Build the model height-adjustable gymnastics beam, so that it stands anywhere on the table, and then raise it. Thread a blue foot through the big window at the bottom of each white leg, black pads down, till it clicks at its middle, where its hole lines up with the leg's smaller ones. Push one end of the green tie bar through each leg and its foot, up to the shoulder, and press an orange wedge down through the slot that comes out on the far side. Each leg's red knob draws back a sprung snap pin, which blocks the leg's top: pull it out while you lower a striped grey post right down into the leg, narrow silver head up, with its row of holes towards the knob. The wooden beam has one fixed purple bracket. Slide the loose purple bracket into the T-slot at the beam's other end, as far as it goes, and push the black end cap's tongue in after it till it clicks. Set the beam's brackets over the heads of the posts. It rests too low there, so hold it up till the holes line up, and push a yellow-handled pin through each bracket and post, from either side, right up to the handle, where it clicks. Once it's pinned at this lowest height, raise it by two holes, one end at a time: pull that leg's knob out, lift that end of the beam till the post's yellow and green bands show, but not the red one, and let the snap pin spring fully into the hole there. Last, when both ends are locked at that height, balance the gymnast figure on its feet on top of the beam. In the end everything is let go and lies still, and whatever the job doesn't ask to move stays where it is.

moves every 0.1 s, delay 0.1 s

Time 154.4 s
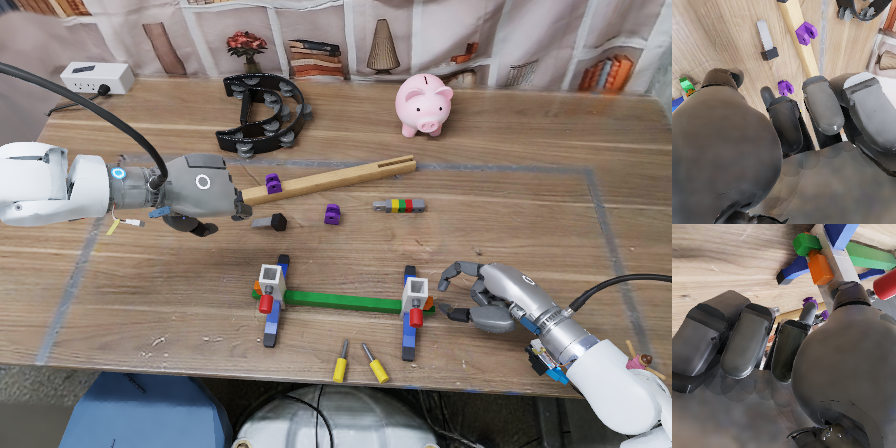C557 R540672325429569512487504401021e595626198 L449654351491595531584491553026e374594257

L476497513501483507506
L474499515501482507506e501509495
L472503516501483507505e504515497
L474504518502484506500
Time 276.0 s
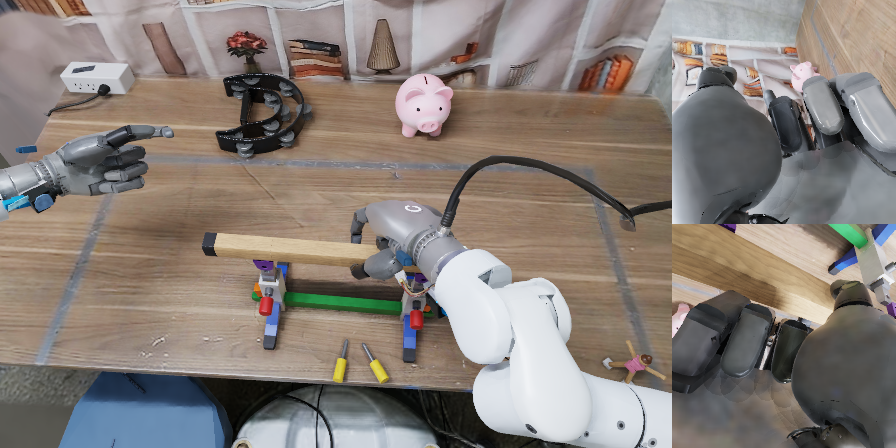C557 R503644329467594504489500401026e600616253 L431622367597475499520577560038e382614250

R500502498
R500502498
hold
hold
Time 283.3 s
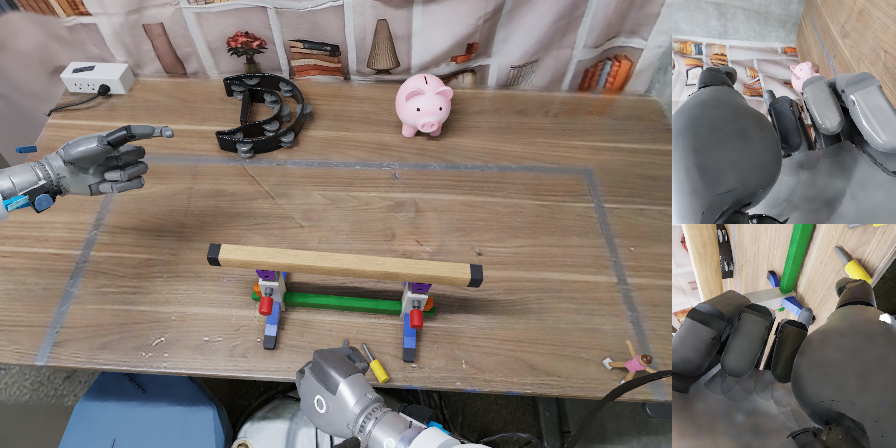C557 R497670294518575564589515457035e609615229 L431622367597475499520577560038e382614250

R498516495503493494500
R497515498505492494500
R498517498505493494500
R499512498503495496500
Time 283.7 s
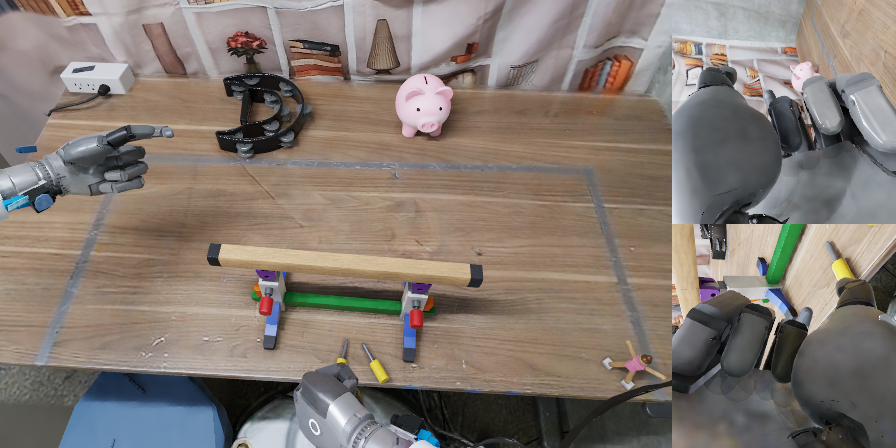C557 R496677292518568571594509468035e607617229 L431622367597475499520577560038e382614250

R499510498502496496500
R500508501503496496500
R500508501502496497500
R500507501502496497500
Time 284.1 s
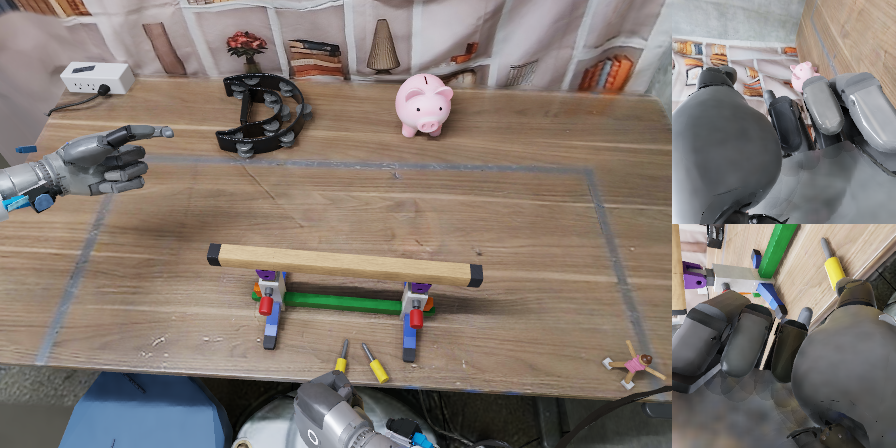C557 R495681291517565574596504474035e606618229 L431622367597475499520577560038e382614250

R500507501503496497500
R499507500502496497500
R499505500501498498500
hold
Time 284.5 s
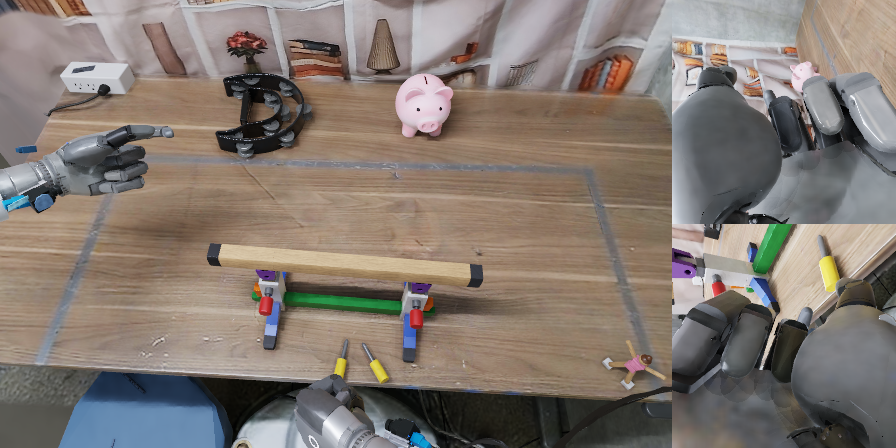C557 R495684292516562577598501479035e606618230 L431622367597475499520577560038e382614250

hold
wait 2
R502508511
R505517522502501499500
R507518524
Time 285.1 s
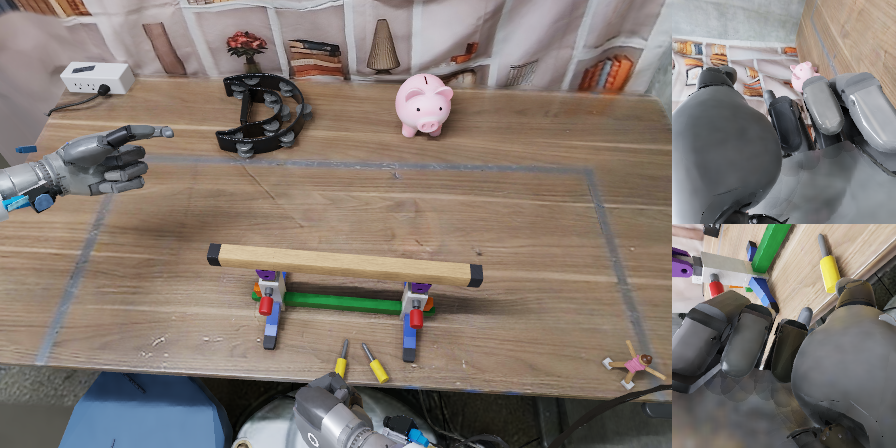C557 R495686294516562577598501479035e605619230 L431622367597475499520577560038e382614250

R505516519
R503509512
R502505508
R500502504500500500485
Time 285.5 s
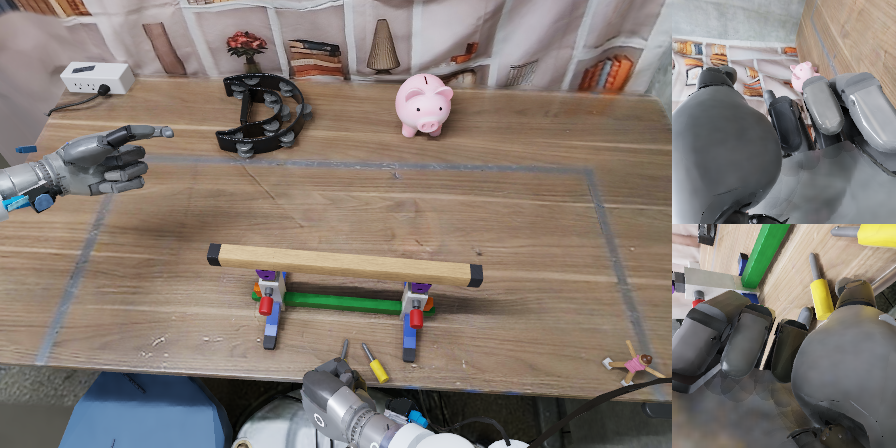C557 R497691300517560578598500479035e604620232 L431622367597475499520577560038e382614250

R502502502500500500485
R501501501500500500477
R501501501500500500482
R501500501500500500489
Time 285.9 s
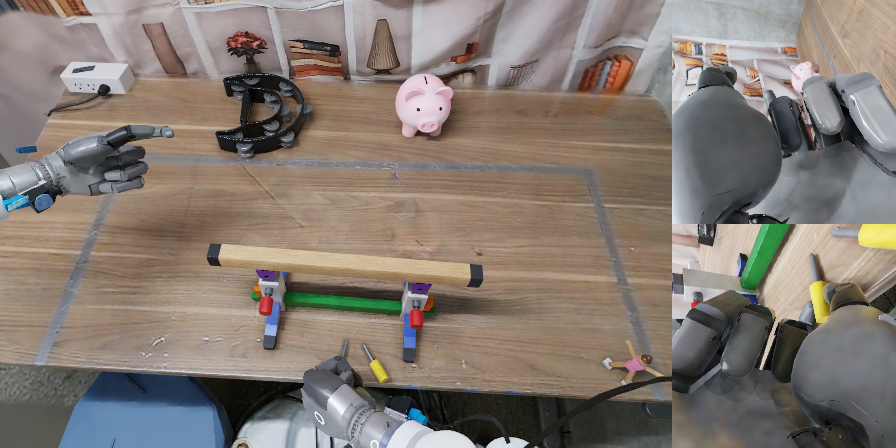C557 R497692301517561578598500479014e604620232 L431622367597475499520577560038e382614250

R501500501500500500489
R501500500500500500489
R500498500
R500496500
R500482500
R500467501
R497467502
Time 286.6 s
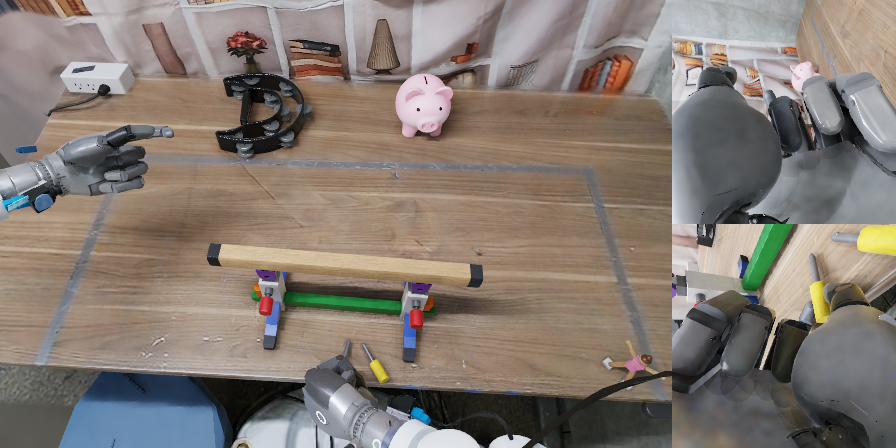C557 R498688300518561577598499478014e605619233 L431622367597475499520577560038e382614250

R497476502
R498489500
R499495501
R499498500
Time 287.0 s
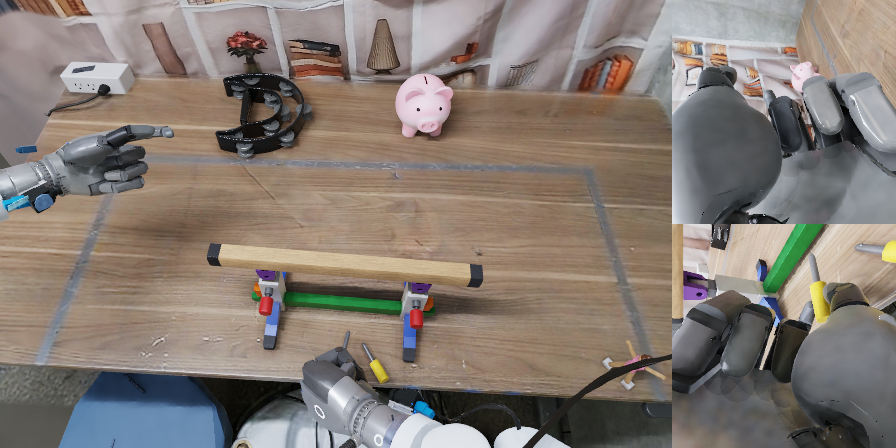C557 R498681301517561578598500479014e606617234 L431622367597475499520577560038e382614250

R499498500
R499498500
R499498500
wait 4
R491488501501498500490 L502498497503502504500
R481477502502497500490 L503496495507503508500
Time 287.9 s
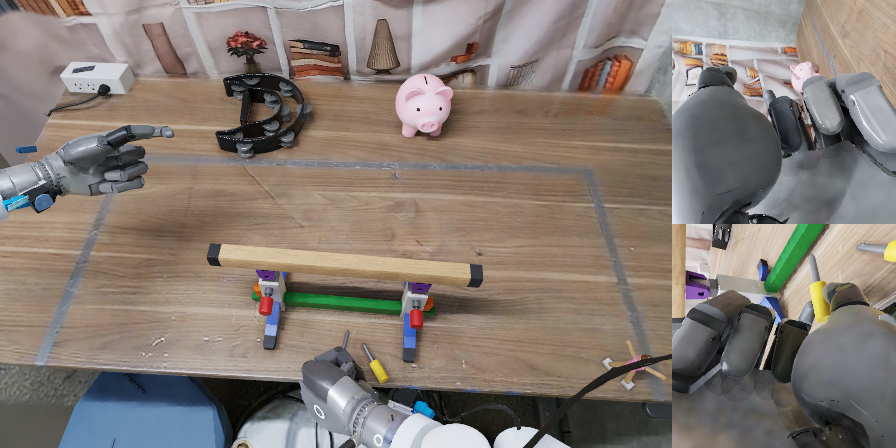C557 R497680301517561578598500479014e606617235 L431622367597476499520577561038e382614250

R474468503504496501490 L504494494508504510500
R483479502503497500490 L504497495504503506500
R480484502502498500490 L504497495505503506500
R473484502502497500490 L505499493507503508500
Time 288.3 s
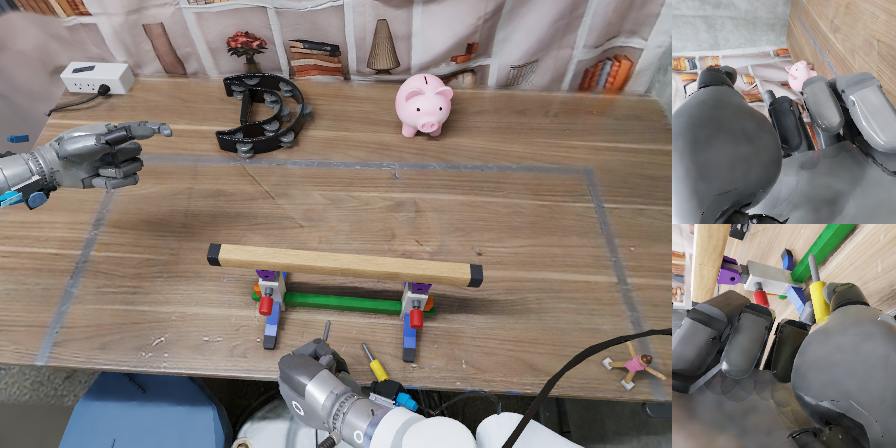C557 R489671302514558581599500483014e602621240 L431620365599487493514573567038e380612248

R467481502502496500490 L506498491507504509500
R480490502 L504499494504503506500
R479491507502497500490 L504499494505503506500
R474491510502496500490 L505500492507503508500
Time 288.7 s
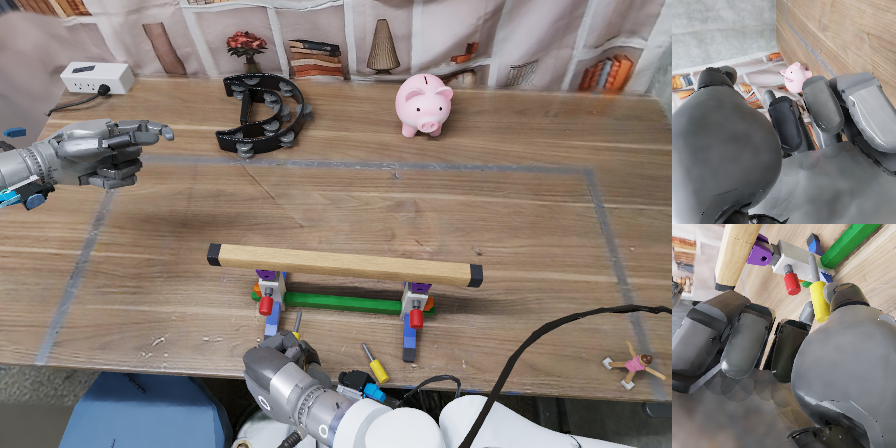C557 R479665303510556582599500487014e593626246 L433620363599498488510568573039e379610247

R469487512503496500490 L506500490507504509500
R480493509 L503500493505502506500
R486496512501498499490 L505502490507503509500
R487496517502497499490 L508505485510505513500
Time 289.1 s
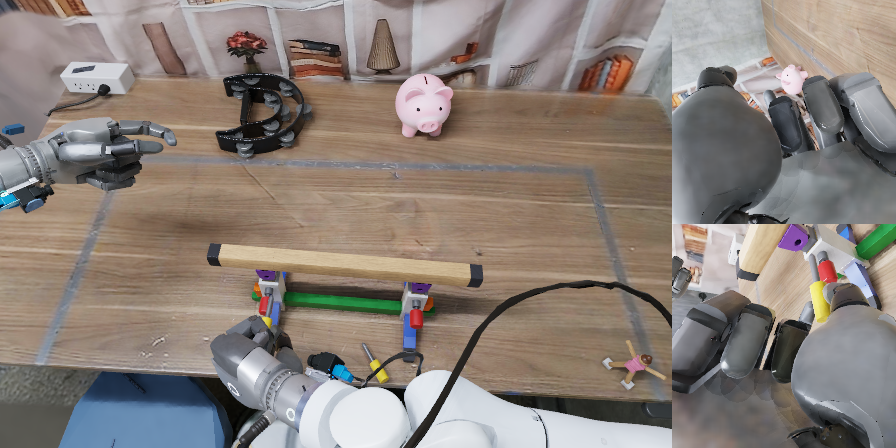C557 R469660307507553584600501492014e585629253 L434621359598510485506562578039e377609244

R492496514 L510505482512506515500
R499500506 L511507481512506515500
L511509481511506514500
L511510480511506514500
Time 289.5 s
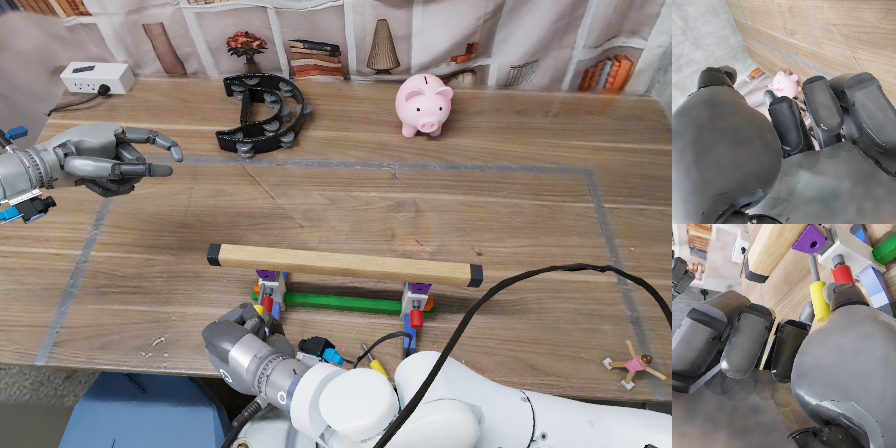C557 R467659311505551586600501494014e583629257 L438624352592533481501548588039e375607238

L512512480511506515500
L513512480511506515500
L513513481512506514500
L513514481512506514500
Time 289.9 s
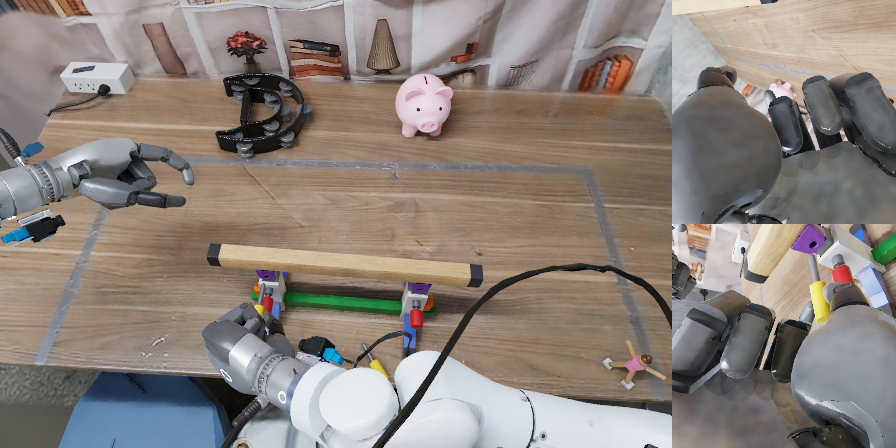C557 R467659311505551586600500494014e583629257 L442629345581556482500532595039e373605231

L513515482511506514500
L513514483510506514500
L509509489506504508500
L508507491506504507500
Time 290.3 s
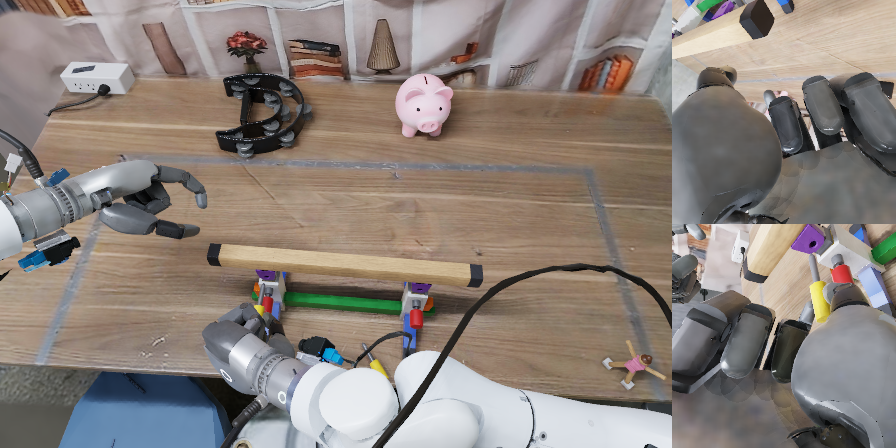C557 R467659311505551586600500494014e583629257 L446635339568572486503517599039e372603225

L507509493507503509500
L509508492506504508500
L506505494504503505500
L505504496504502504500
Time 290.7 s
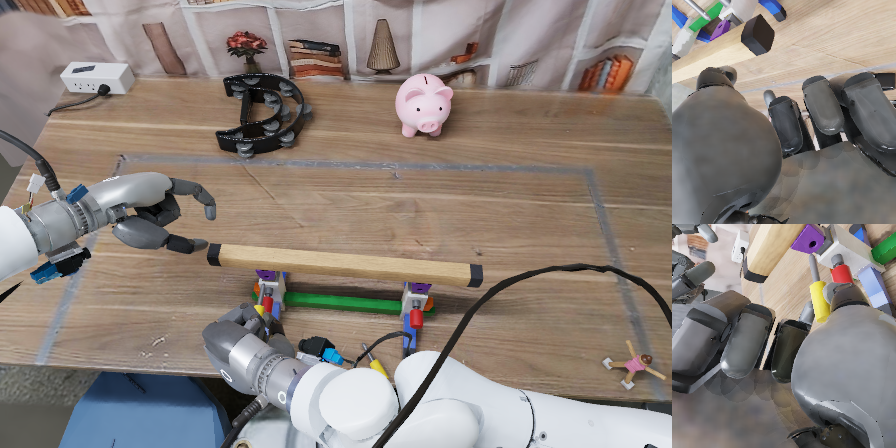C557 R467659311505551586600500494014e583629257 L448638336559580490506509599039e371602223

L505505496504502504500
L506505496504502504500
L505505496504502505500
L506505495504502505500
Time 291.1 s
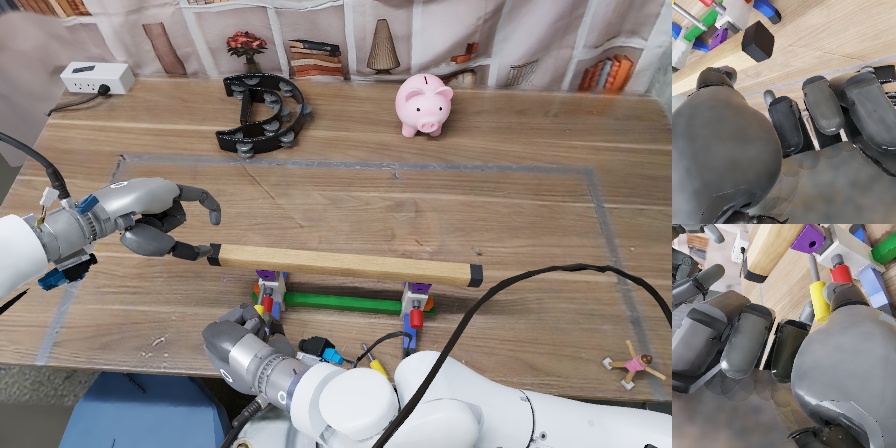C557 R467659311505551586600500494014e583629257 L449640335553584493508503600039e371602222

L505504496503502503500
L503502498
hold
hold
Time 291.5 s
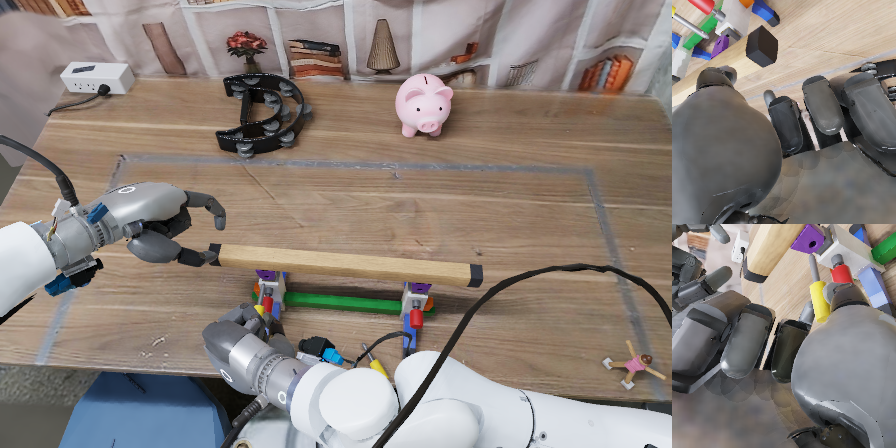C557 R467659311505551586600500494014e583629257 L451641334550587495510500600039e371601221

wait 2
R500500502 L506510499
R500500503 L510518499
R500500503501501500490 L511520498
R500499503 L506511499
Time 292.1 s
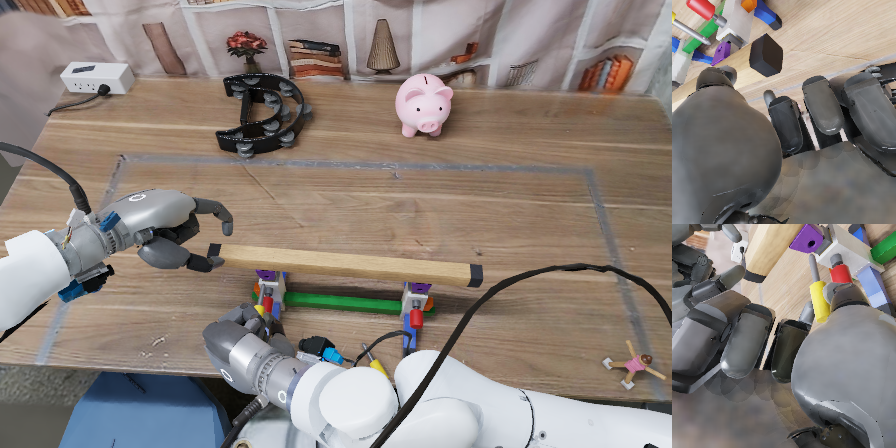C557 R467660312505551586600500494014e583629257 L453646333550587496510499599039e371602222

R500500502501500500490 L504509500499499500500
R500500502 L504509501
R500500502501500500490 L505508499
R500499502 L505506499
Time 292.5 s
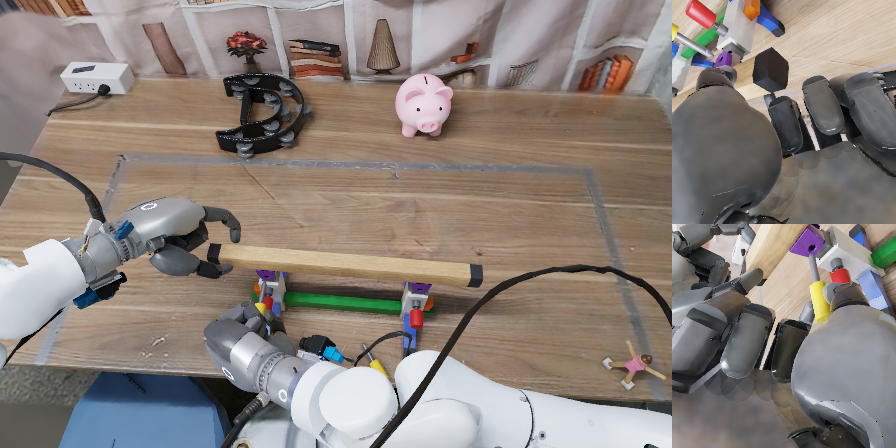C557 R467660313506550586600500494014e583629257 L455650333550587495509500600039e372603223

L504506500
L504505500
L502503501500500500491
L500500501500500500491
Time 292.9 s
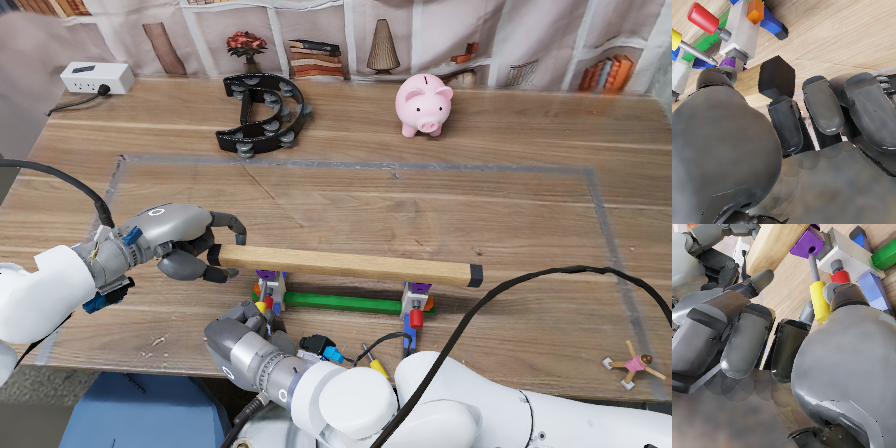C557 R467660313506550587600500494014e583629257 L457652332550587495509500600037e372603223

hold
hold
hold
hold
L500500501500500500470
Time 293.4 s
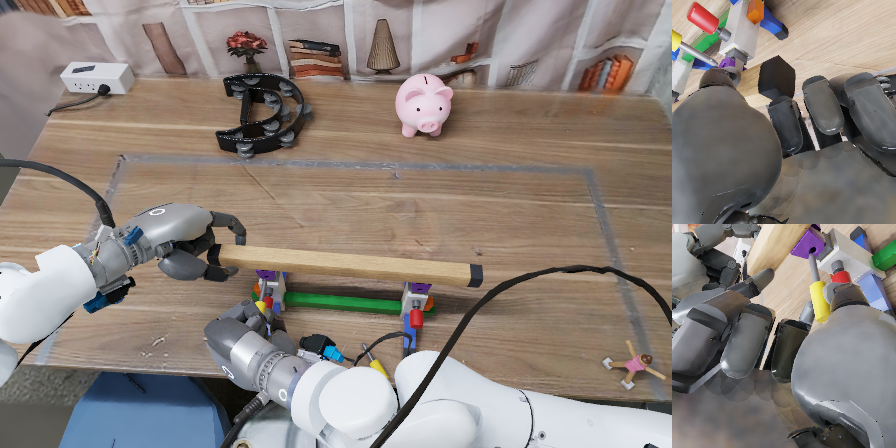C557 R467660313506550587600500493014e583629257 L457652333550587495509500600032e372603223

L500500500500500500470
L500500500500500500477
L500500500500500500477
L500500500500500500477
L501498500
L501497500500500501490
L501495500500500502490
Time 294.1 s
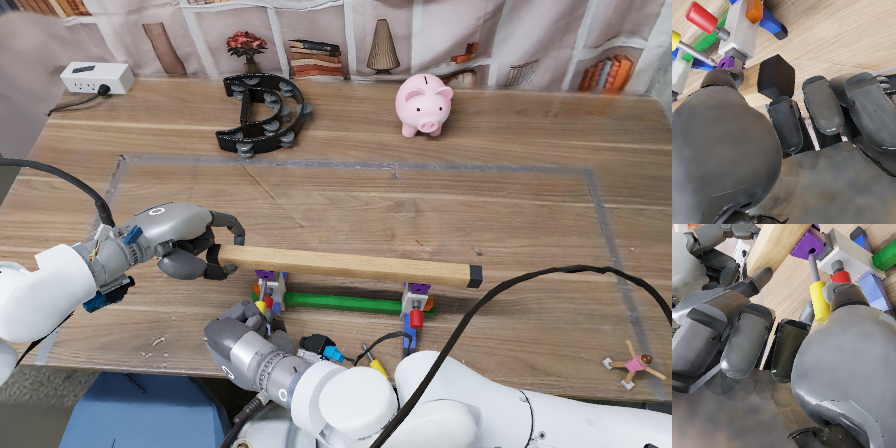C557 R467660313506550587600500493014e583629257 L457652333550587495509501600026e372603223

L501494500
L500496500
L500498500
hold
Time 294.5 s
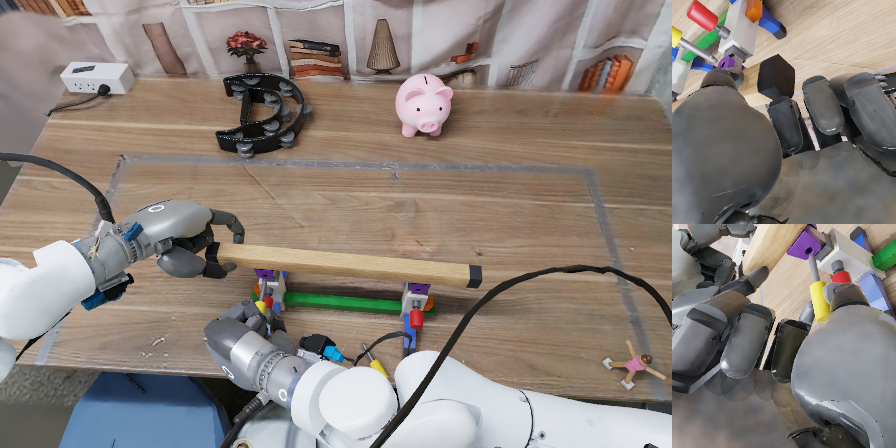C557 R467660313506550587600500493014e583629257 L457651333548588495509501600026e372603224

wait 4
R499500500500500501490 L501499500
R499500500501501501490 L502499500500500501490
R500501500 L502499500
R499502498500501501490
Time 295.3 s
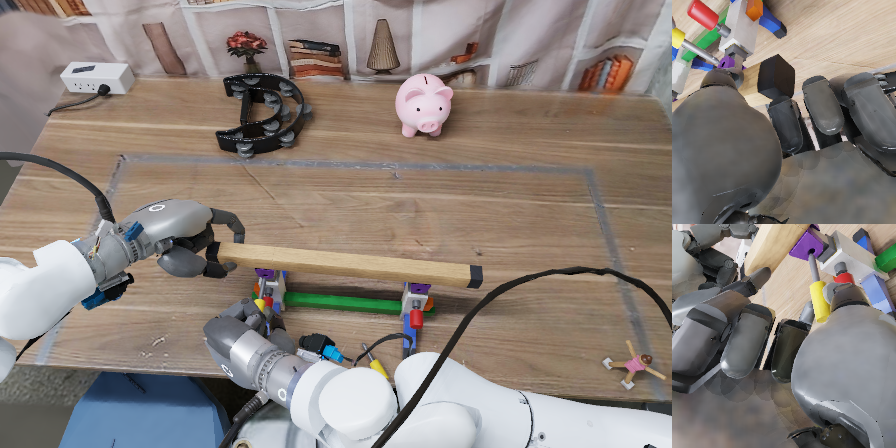C557 R467659313506549587600501493014e583629256 L457651333548588495509501600026e371602224

R499500503
R499500506
R501500506 Le503506500
R501498508 Le503507499
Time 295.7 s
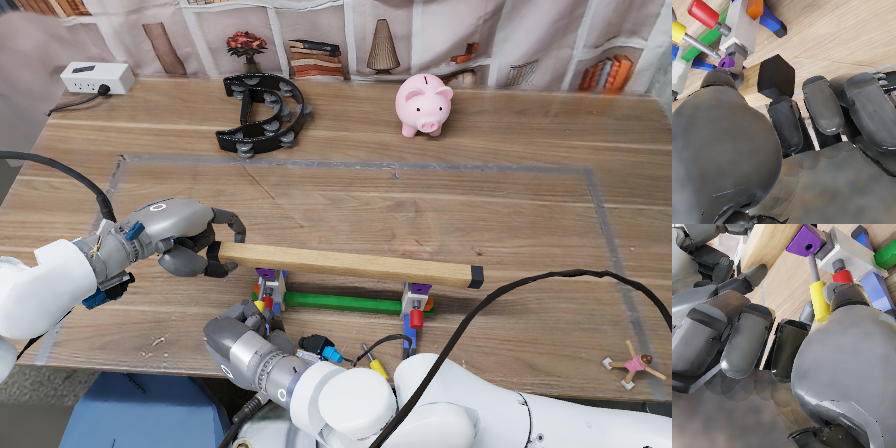C557 R467660314506549587600501493014e583629256 L457650333547588495509501600026e372602224

R501498509
R501498509
R501499509
R502499511
